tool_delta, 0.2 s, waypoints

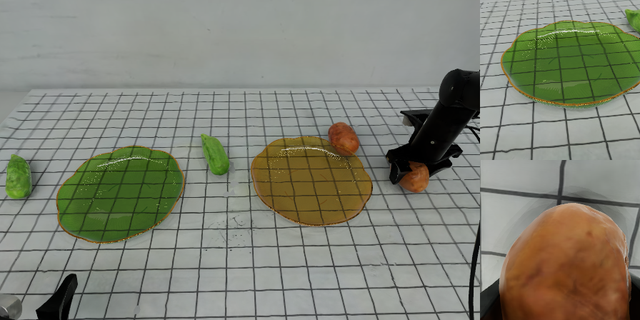R 360 478 430, -2 100 5, 99 1 12, 57. L -267 369 154, 5 34 94, 100 6 -7, 102. Camera 503, 0 71 71, 100 0 0

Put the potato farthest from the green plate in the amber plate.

R500500500500500500459
